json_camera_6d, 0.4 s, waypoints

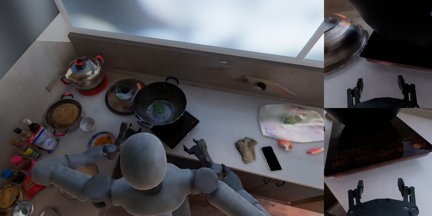R 180 233 1246, -48 -47 74, 85 -46 26, 70. L -184 133 1321, 44 -51 74, 89 37 -27, 70. Camera 1235, -3 -53 -85
{"right": {"position": [0.180, 0.233, 1.246], "rotation": [-0.218, -0.756, -0.618, 0.852, -0.457, 0.257], "gripper": 0.070}, "left": {"position": [-0.184, 0.133, 1.321], "rotation": [0.132, -0.777, -0.616, 0.890, 0.366, -0.272], "gripper": 0.070}}

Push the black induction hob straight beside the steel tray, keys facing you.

{"right": {"position": [0.180, 0.233, 1.246], "rotation": [-0.218, -0.755, -0.618, 0.852, -0.456, 0.257], "gripper": 0.070}, "left": {"position": [-0.209, 0.129, 1.323], "rotation": [0.132, -0.783, -0.607, 0.910, 0.338, -0.239], "gripper": 0.070}}
